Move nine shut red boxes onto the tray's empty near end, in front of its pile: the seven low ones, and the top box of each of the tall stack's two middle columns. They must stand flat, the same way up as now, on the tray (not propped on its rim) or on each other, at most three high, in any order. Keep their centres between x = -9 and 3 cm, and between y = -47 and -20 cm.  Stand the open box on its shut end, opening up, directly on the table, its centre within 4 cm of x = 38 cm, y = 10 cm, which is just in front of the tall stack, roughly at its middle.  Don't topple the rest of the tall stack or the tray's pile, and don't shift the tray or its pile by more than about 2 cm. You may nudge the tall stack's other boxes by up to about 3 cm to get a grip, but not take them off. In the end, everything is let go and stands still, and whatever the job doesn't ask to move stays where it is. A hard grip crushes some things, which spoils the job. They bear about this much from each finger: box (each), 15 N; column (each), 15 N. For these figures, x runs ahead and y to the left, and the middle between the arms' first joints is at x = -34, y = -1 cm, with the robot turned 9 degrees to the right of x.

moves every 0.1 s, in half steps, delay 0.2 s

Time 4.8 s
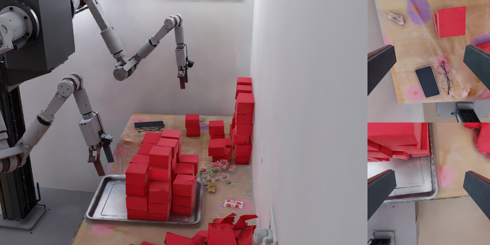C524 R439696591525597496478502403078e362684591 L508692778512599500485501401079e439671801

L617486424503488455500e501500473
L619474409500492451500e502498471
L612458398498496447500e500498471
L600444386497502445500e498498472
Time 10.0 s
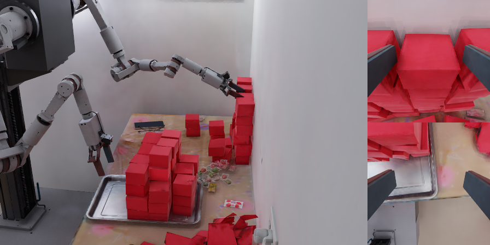C524 R439696591525597496478502403078e362684591 L569678715587547486485499401077e443668788

L500506500
L500506500
L502504500
L500504500
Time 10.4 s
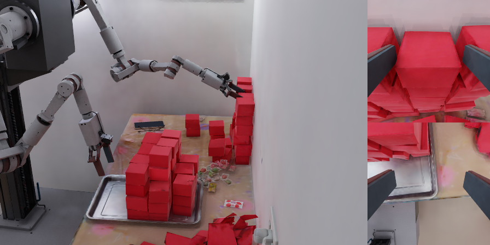C524 R439696591525597496478502403078e362684591 L569679715587547486485499401077e443668788

L500506500
L500506500
hold
hold
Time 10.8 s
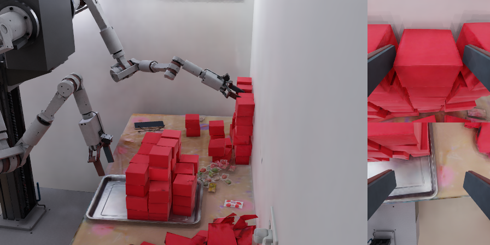C524 R439696591525597496478502403078e362684591 L570680715587547486485499401077e443668788

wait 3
L500500500500500500495
L500500500500500500495
L500500500500500500495
L500500500500500500495
